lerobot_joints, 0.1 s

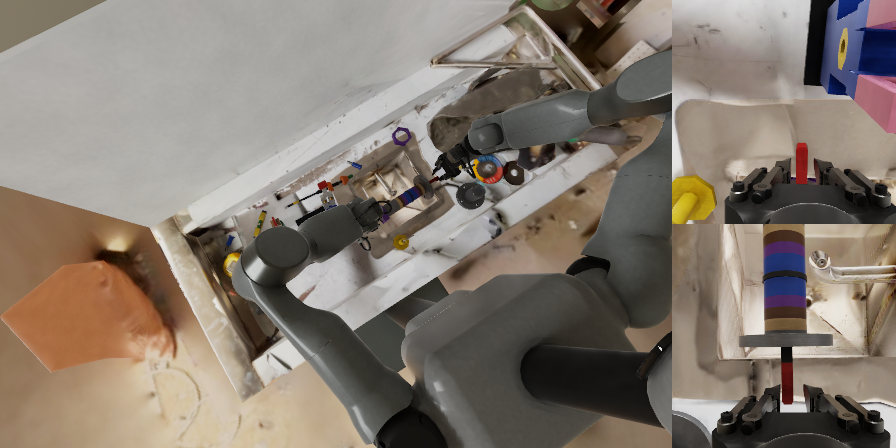R joints 49 42 -138 95 47 -5 -25, 389 -334 22, 1 15 -99, 100 2 1, 26. L joints 151 79 -71 -93 101 -29 -5, 377 -31 18, 1 -21 -98, 100 3 0, 25. Camera 264 182 1069, 16 -9 -98, -52 -85 0
{"right_j1.pos": 48.8, "right_j2.pos": 42.4, "right_j3.pos": -137.7, "right_j4.pos": 95.0, "right_j5.pos": 47.3, "right_j6.pos": -4.8, "right_j7.pos": -25.1, "right_grip.pos": 29, "left_j1.pos": 150.5, "left_j2.pos": 78.5, "left_j3.pos": -71.3, "left_j4.pos": -92.9, "left_j5.pos": 101.1, "left_j6.pos": -29.1, "left_j7.pos": -4.9, "left_grip.pos": 28}

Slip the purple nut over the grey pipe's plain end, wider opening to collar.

{"right_j1.pos": 48.8, "right_j2.pos": 42.3, "right_j3.pos": -137.9, "right_j4.pos": 95.3, "right_j5.pos": 47.3, "right_j6.pos": -4.8, "right_j7.pos": -25.2, "right_grip.pos": 29, "left_j1.pos": 150.7, "left_j2.pos": 78.6, "left_j3.pos": -71.2, "left_j4.pos": -92.8, "left_j5.pos": 101.2, "left_j6.pos": -29.2, "left_j7.pos": -5.1, "left_grip.pos": 29}
